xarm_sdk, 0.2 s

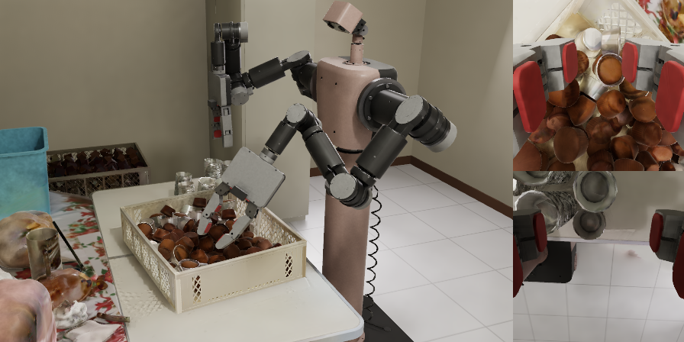R 332 -416 217, -2 1 -100, 1 -100 -1, 106. L 572 264 156, 61 3 -79, 59 -69 43, 50. Camera 955 1675 886, -32 -88 -34, -94 34 0
right.set_servo_cartesian([332.1, -416.0, 217.2, -179.4, 1.3, 0.7])
right.set_gripper_position(850)
left.set_servo_cartesian([572.2, 263.6, 155.9, 151.5, -25.8, 53.9])
left.set_gripper_position(403)

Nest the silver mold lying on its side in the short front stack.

right.set_servo_cartesian([332.2, -415.9, 217.2, -179.5, 1.3, 0.7])
left.set_servo_cartesian([581.3, 260.0, 147.6, 151.4, -25.6, 54.3])
left.set_gripper_position(401)
